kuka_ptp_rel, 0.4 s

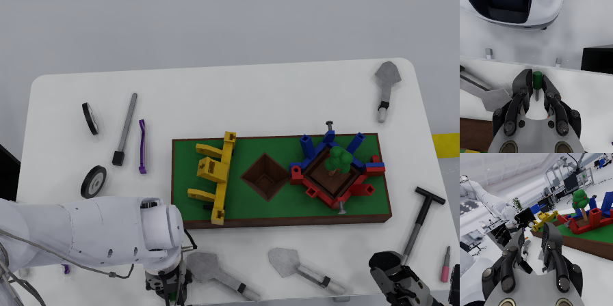R joints -82 -21 8 -99 -38 -21 -74, 264 -207 171, 69 65 32, 71 -50 -50, 31. L joints -7 -63 57 -99 109 -35 30, 253 184 13, -37 -4 -93, -12 99 0, 16. Camera 139 72 1019, 39 -2 -92, -6 -100 0

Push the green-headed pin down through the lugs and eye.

R: PTP_REL {A1 2.98, A2 -2.79, A3 1.89, A4 -1.79, A5 2.92, A6 0.97, A7 5.49}
R: GRIP(32.2)
L: PTP_REL {A1 -4.35, A2 1.65, A3 -0.89, A4 -2.34, A5 -2.11, A6 -1.71, A7 3.20}
L: GRIP(0.0)
